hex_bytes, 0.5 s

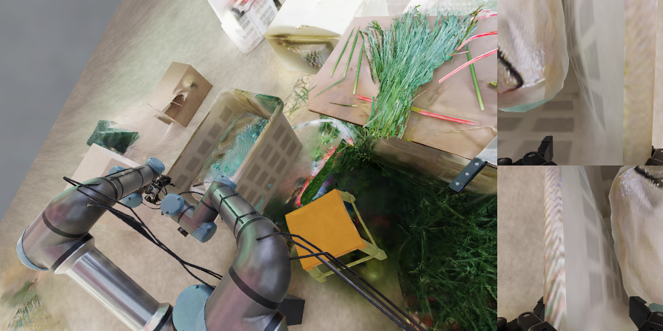R -796 807 317, -44 89 8, 63 25 73, 87. L -1035 808 514, -10 99 9, -65 0 -76, 88. Camera 1134, -49 73 47, 83 56 0

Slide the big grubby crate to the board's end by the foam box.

8148EB7C780080080000F7FF7177EA800800800007
